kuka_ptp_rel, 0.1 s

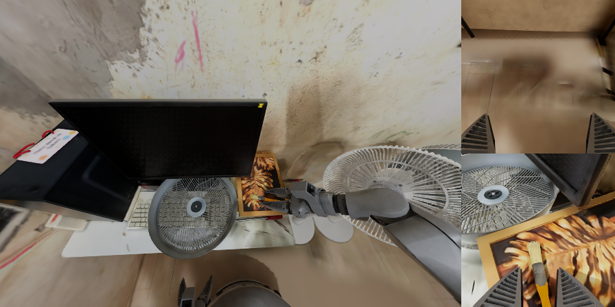R joints -2 -31 -42 -64 12 -33 57, 694 -84 109, 32 61 -72, 88 -47 0, 41. L joints 68 1 0 -103 1 55 -1, 422 238 -181, 49 1 -87, -2 -100 -2, 119. Base. Camera 541 100 665, 58 -8 -81, -8 -100 3

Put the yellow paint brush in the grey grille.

R: PTP_REL {A1 0.08, A2 0.66, A3 -0.23, A4 1.34, A5 -0.16, A6 0.91, A7 -0.25}
L: GRIP(119.5)
